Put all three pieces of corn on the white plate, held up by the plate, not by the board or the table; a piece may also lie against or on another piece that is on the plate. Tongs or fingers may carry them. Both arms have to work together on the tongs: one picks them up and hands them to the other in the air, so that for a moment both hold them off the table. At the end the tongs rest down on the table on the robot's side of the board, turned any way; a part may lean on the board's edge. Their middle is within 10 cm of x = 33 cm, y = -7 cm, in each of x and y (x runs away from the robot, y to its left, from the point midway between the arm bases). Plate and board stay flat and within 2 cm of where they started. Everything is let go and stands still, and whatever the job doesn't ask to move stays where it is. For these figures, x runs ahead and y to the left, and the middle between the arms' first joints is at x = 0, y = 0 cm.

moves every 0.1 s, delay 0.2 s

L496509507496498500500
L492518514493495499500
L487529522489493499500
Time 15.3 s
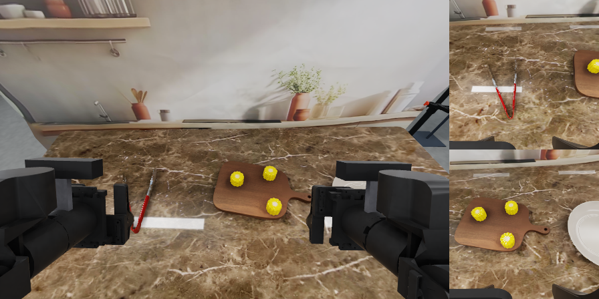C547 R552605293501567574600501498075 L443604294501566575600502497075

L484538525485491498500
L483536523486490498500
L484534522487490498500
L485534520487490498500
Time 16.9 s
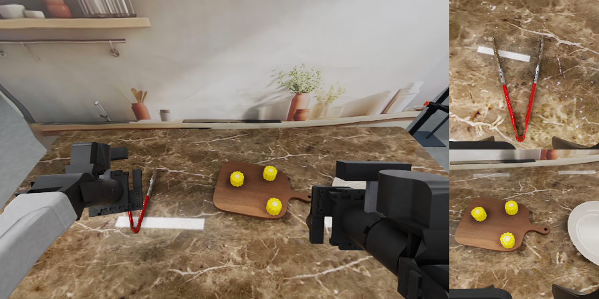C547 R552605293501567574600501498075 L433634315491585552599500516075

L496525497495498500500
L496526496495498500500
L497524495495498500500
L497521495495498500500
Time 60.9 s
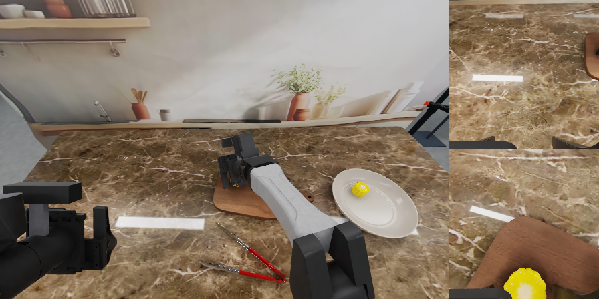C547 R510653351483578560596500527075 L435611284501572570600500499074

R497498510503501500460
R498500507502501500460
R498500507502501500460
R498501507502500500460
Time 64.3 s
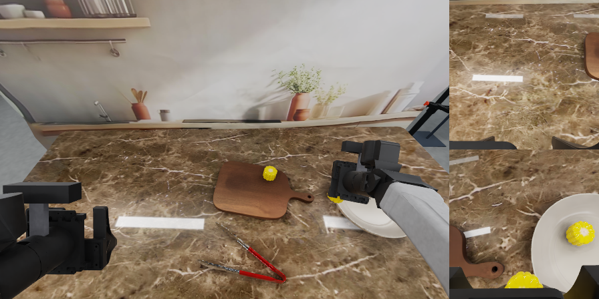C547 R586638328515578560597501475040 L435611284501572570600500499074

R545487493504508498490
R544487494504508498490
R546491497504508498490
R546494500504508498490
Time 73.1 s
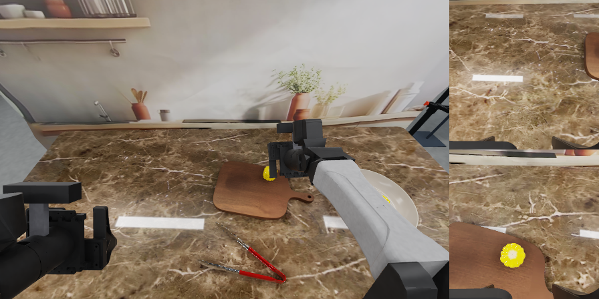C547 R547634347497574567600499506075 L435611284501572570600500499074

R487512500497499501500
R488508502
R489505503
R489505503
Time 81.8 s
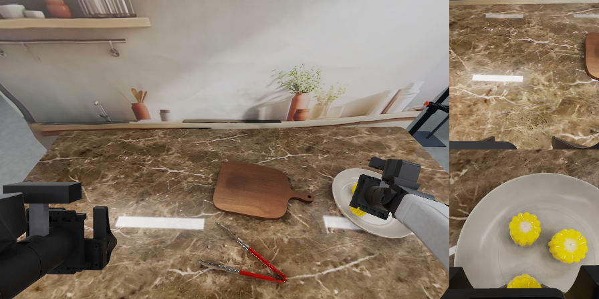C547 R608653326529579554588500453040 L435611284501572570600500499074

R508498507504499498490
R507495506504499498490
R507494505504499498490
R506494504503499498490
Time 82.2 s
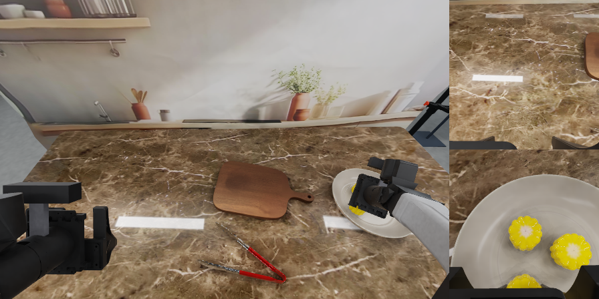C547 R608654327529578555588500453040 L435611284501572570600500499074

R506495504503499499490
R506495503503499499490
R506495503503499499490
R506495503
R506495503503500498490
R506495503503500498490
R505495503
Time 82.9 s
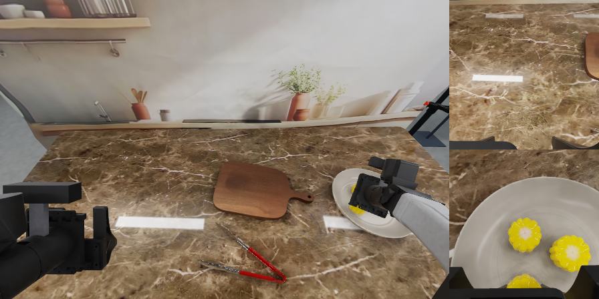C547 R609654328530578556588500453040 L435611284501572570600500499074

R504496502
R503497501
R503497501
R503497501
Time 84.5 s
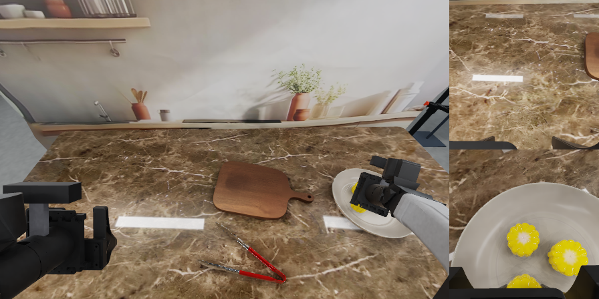C547 R610653329531576557588500452040 L435611284501572570600500499074

R502507503
R501509502
R500508501498499501522
R500506501499499501522
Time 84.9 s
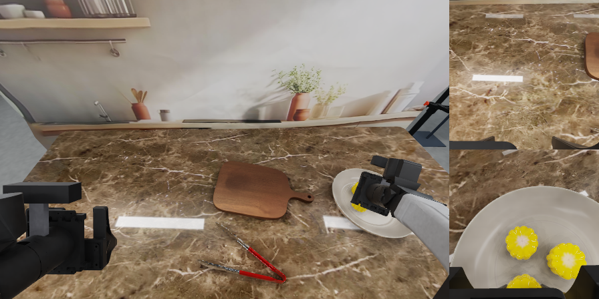C547 R611653329531575558588500452040 L435611284501572570600500499074

R500505501499499500521
R500503501
R500503501
R499503501
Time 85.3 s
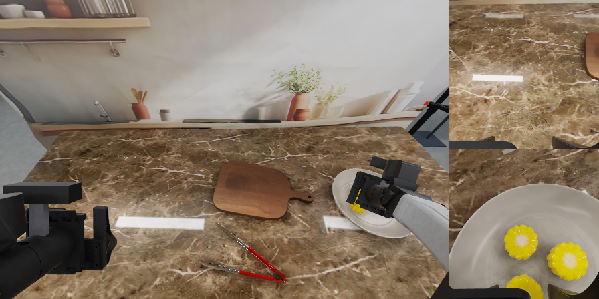C547 R611654329531576558588500453061 L435611284501572570600500499074

R499503501
R499503501
R499493500
R498484499
R497468497
R496453495
R495441493
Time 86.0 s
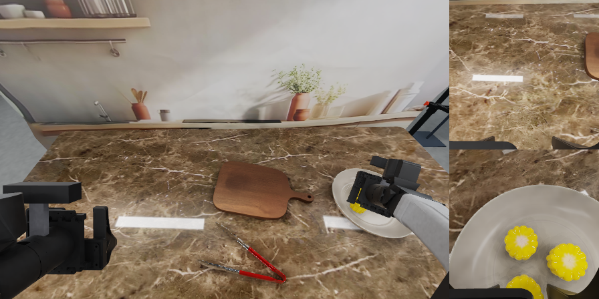C547 R611653329531576557588499453060 L435611284501572570600500499074

R494432492
R493432490
R492437487
R491460486497500502500
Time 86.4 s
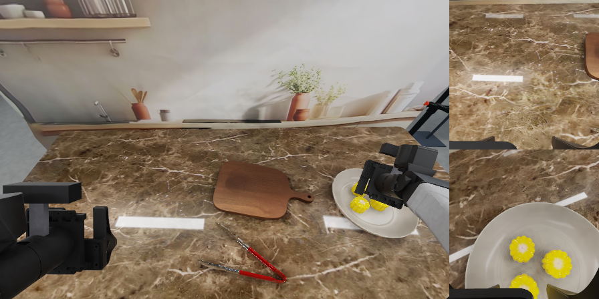C547 R611639330532575559588500453060 L435611284501572570600500499074

R491480486495500503500
R492494486495500503500
R492499488495500503500
R494497492497500502500
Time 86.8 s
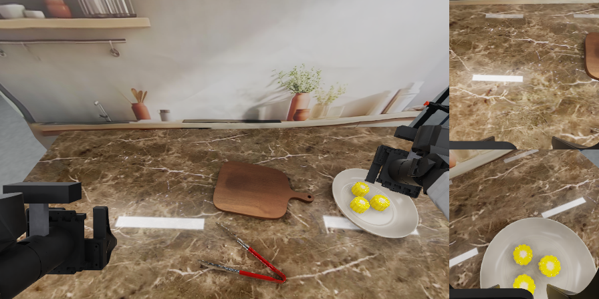C547 R611626329532574559588500453060 L435611284501572570600500499074

R495495494
R496494495
R496494496
R496493496
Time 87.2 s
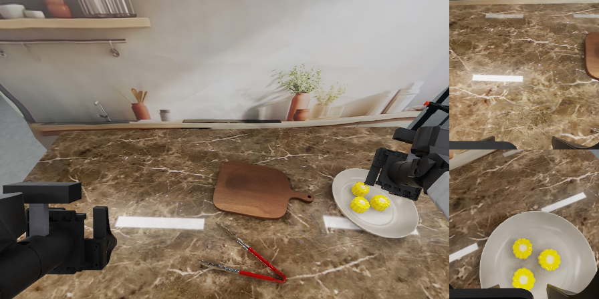C547 R610627328531576557588500453060 L435611284501572570600500499074

R496493496
R496493496
R496493497
R496493497
R497493497
R497492498
R497493499
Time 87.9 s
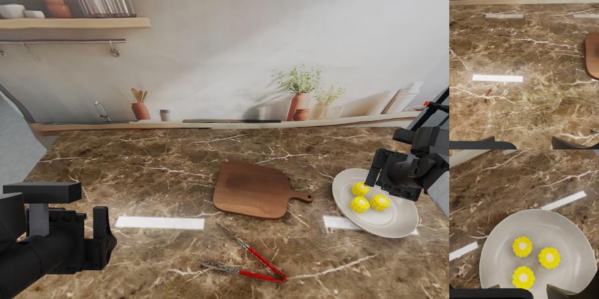C547 R610627327531577557588499453060 L435611284501572570600500499074

R498493499
R498492499
R498492499
R498493499
R497493499
R497493499
R498493498
R497493499
R498493499
R497493499
R497493499
R497493499
R498493499
R498493499
R498494499
R498494499
R498494499
R498494499
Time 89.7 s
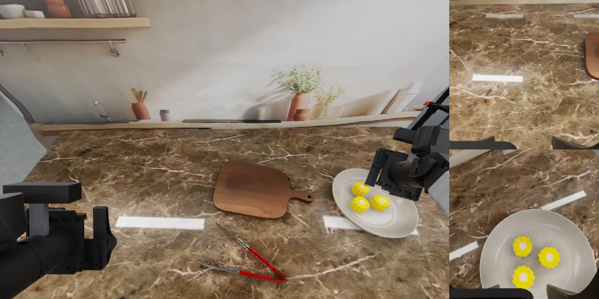C547 R610627327531577556588499453060 L435611284501572570600500499074

R498494499
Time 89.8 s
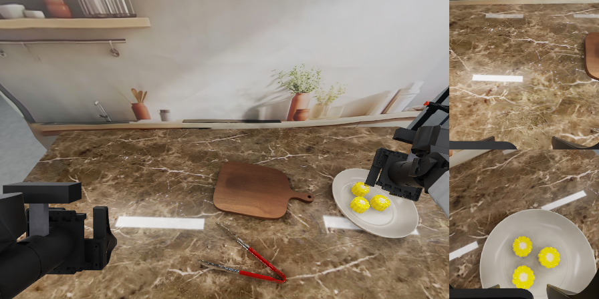C547 R610627327531577556588499453060 L435611284501572570600500499074

done
